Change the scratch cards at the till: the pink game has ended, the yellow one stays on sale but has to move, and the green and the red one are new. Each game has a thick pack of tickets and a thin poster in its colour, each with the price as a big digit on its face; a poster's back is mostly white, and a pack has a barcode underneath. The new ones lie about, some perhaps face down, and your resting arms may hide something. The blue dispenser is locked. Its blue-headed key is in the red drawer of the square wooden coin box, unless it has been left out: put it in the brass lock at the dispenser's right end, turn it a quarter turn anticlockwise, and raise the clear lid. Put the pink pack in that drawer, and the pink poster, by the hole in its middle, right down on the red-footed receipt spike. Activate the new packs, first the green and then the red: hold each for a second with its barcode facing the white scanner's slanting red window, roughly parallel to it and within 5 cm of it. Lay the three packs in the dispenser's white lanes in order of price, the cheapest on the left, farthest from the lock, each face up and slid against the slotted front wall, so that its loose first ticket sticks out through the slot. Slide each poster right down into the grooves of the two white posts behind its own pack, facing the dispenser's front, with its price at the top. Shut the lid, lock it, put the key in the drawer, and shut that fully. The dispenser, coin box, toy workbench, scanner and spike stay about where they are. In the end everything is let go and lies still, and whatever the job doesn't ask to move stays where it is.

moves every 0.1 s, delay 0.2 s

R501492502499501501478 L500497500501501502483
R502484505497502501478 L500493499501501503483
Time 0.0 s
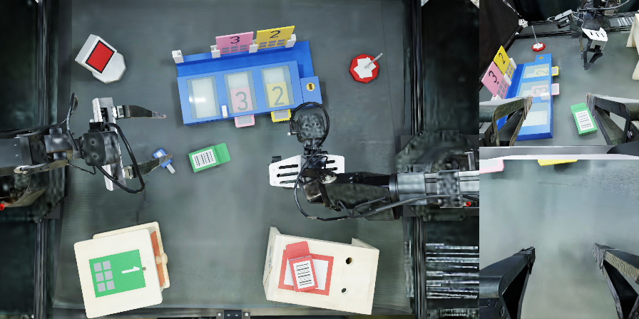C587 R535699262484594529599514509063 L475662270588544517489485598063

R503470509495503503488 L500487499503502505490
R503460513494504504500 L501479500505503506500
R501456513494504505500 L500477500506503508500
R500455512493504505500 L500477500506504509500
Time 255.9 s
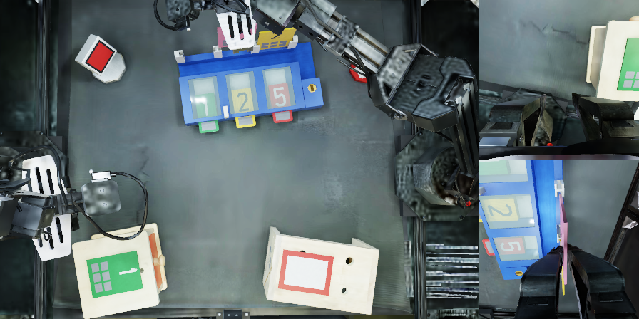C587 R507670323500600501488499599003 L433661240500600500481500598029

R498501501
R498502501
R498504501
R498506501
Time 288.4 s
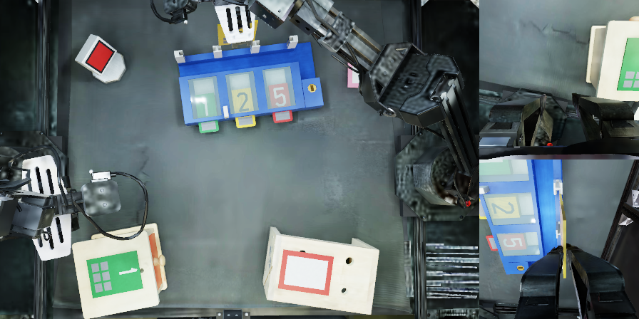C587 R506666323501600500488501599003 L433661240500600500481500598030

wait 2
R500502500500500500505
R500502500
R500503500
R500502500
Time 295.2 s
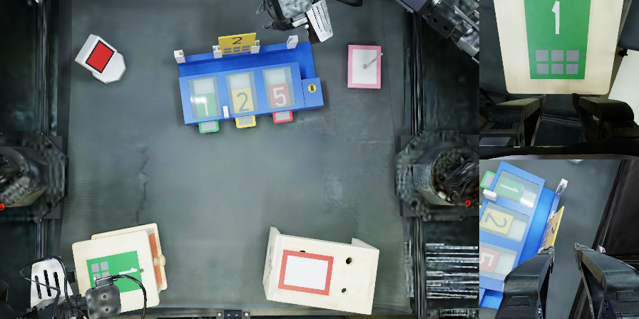C587 R517661324430571493460470587021 L429675200500600501482499598030

hold
hold
R501500502
R501500502
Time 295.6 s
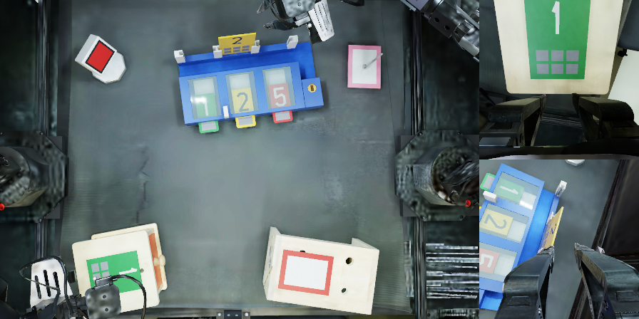C587 R517660324430571492460470587021 L429675200500600501482499598030

R501500501
hold
hold
hold
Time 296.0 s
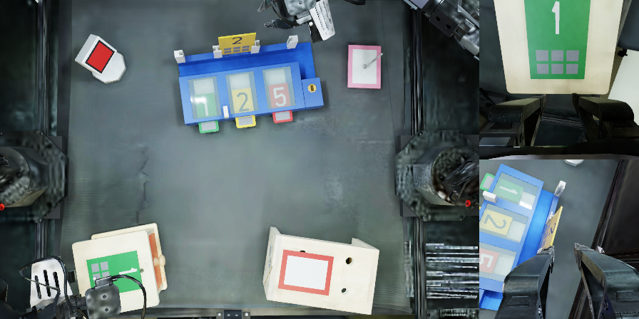C587 R517660324430571492461470587021 L429675200500600501482499598030

L500501500
L501502500
L501505501
L501507501
L501509501
L502509501500501500500
L502507502
L502508501
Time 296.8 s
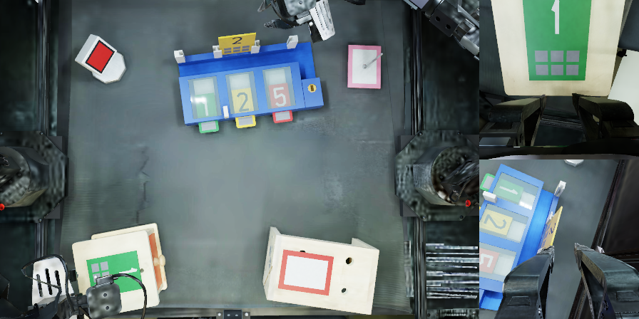C587 R517660324430571492461470587021 L429677200500600500483500599030

L501509501
L502509502
L502510502
L502509502
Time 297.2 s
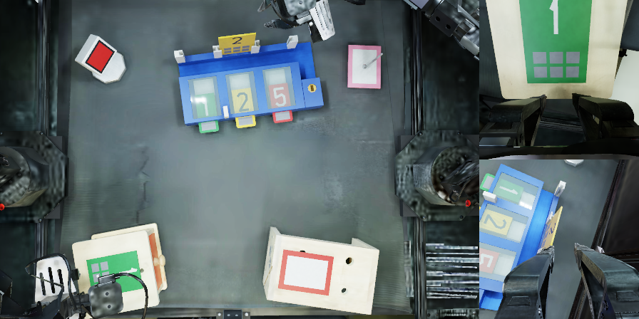C587 R517660324430571492461470587021 L429680200501600500483500599030

L501509501
L502507501
L501506502
L501505502
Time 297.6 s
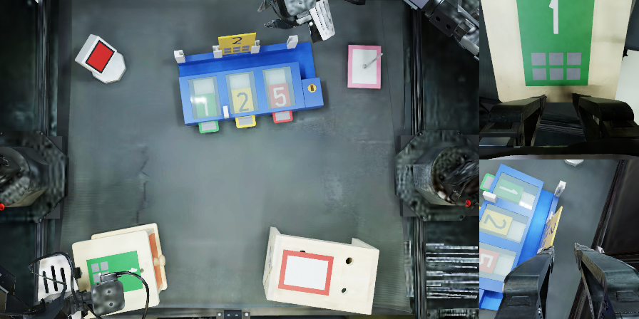C587 R517660324430571492461470587021 L429682200501600500483500599030

L501503502
L500500500
hold
L500499500
L501498499
L501498499
L502499499
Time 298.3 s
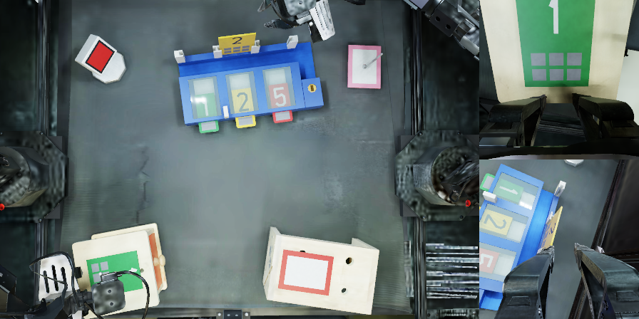C587 R517660324430571492461470587021 L429682200500600501483499599030

L503499498
L504500498
L505502498
L507503500
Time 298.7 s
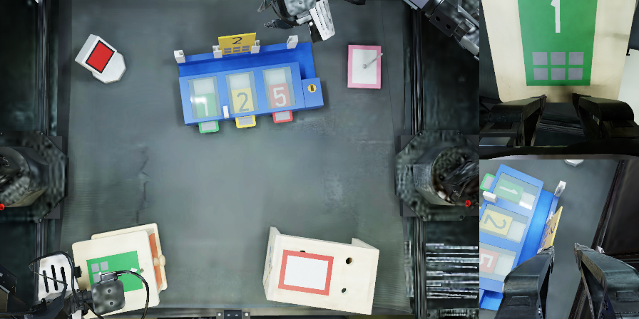C587 R517660324430571492461470587021 L429682200500600501483499599030

L509503500499499499500
L511502501
L512500502
L513500503
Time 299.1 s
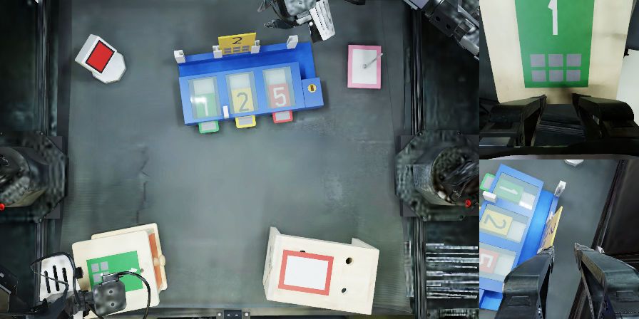C587 R517660324430571492461470587021 L430682200500600500483500599030

L511500503
L512502502
L512502502
L500500500
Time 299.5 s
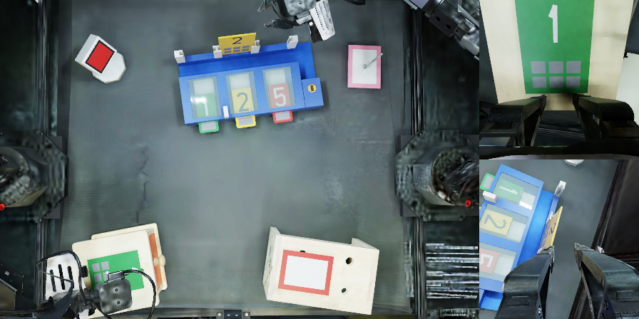C587 R517660324430571492461470587021 L432682200500600500483500599030

L500500500
hold
hold
L502500500
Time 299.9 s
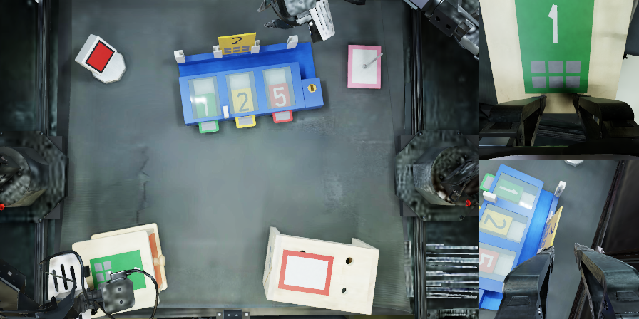C587 R517660324430571492461470587021 L433682200501600500483500598030

L503502500
L506503501
L508503501
L509501501
L511500502
L512500503
L512499503
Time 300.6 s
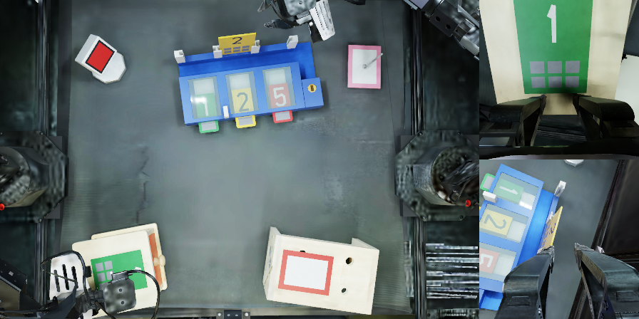C587 R517660324430571492461470587021 L434682200501600500483500599030

L512500503
L512501503
L511501502
L512502502
